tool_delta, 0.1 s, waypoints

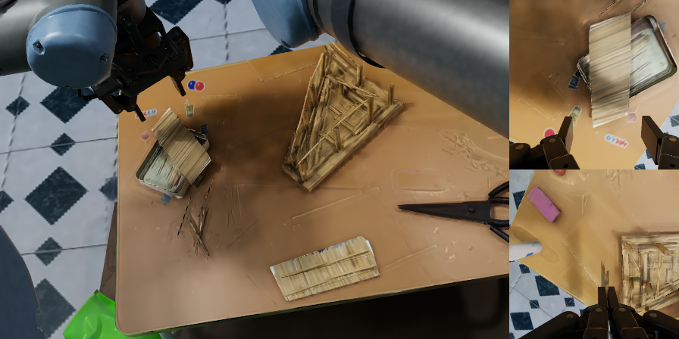R 92 580 526, 11 99 11, -75 16 -64, 3. L -240 642 481, 0 100 -1, -83 0 -56, 63. Camera 727, -14 87 48, 99 16 0

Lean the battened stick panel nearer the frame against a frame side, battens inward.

R501500501500500500497 L496503507500500500501
